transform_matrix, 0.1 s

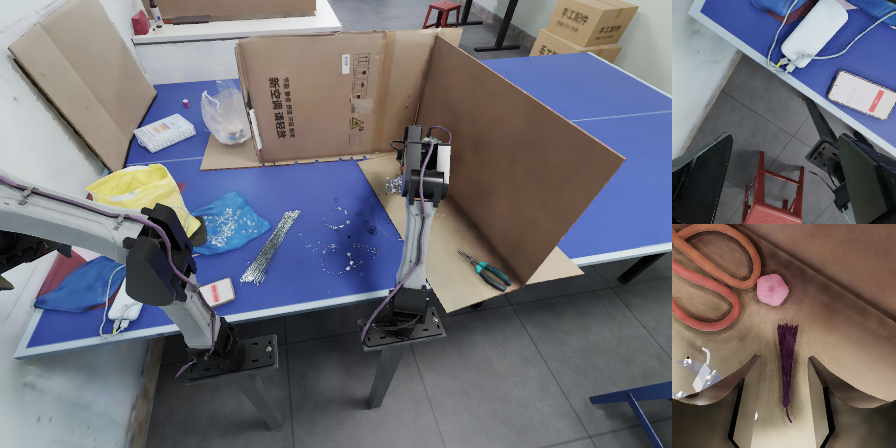R 514 -438 46, 46 -58 -67, -78 -62 0, 38. L 97 476 330, 45 31 -84, 57 -82 1, 87. Camera -306 14 793, 66 -12 -75, -18 -98 0
right matrix: 0.416 -0.785 0.460 0.514 -0.526 -0.620 -0.582 -0.438 0.741 0.000 -0.671 0.046; gripper: 0.038
left matrix: 0.687 0.569 0.452 0.097 0.480 -0.822 0.306 0.476 0.546 0.006 -0.838 0.330; gripper: 0.087

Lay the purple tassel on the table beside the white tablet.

right matrix: 0.449 -0.785 0.427 0.512 -0.557 -0.620 -0.553 -0.436 0.699 0.011 -0.715 0.021; gripper: 0.037
left matrix: 0.687 0.567 0.453 0.097 0.479 -0.823 0.305 0.476 0.546 0.008 -0.838 0.330
